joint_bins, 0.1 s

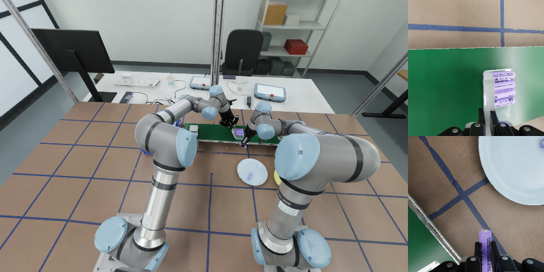R joints 90 -72 106 -124 -82 122, 558 -199 98, 0 14 -99, -85 53 8, 14. L joints -110 -134 -65 -61 66 -21, 671 -128 134, -1 -43 -90, -2 -90 43, 9. Camera -115 29 936, 66 3 -75, 6 -100 2

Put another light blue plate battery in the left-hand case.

127 132 121 131 131 113 0 128 128 128 128 128 128 0
